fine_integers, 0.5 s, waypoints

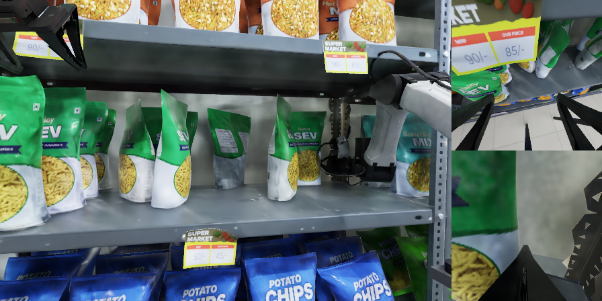R 604 -434 82, 96 27 3, 27 -96 -1, 0. L 200 277 277, 82 -16 -55, -19 -98 0, 97. Camera -150 64 156, 99 -16 -3, -16 -99 0
60375,-43439,8183,-20392,-2737,-20923,0,19961,27732,27687,26764,-2506,14464,9723

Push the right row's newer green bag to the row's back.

60698,-42294,8080,-20060,-3288,-20567,0,19955,27712,27704,26759,-2516,14455,9806
